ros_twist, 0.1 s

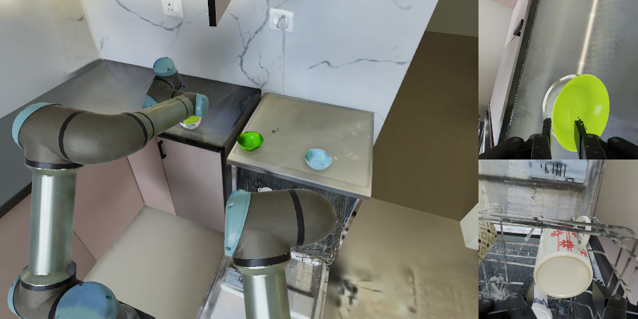R 587 114 -821, 42 4 -91, -10 99 0, 63. L 805 500 -510, 42 10 -90, 87 22 43, 27. Camera -83 -106 199, 68 26 -69, 36 -93 0

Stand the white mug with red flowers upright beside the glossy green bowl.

right_twist: {linear: {x: 0.012, y: 0.002, z: -0.049}, angular: {x: 0.00, y: 0.00, z: 0.00}}
right_gripper: {position: 0.088}
left_twist: {linear: {x: 0.000, y: 0.000, z: 0.000}, angular: {x: 0.00, y: 0.00, z: 0.00}}
left_gripper: {position: 0.026}
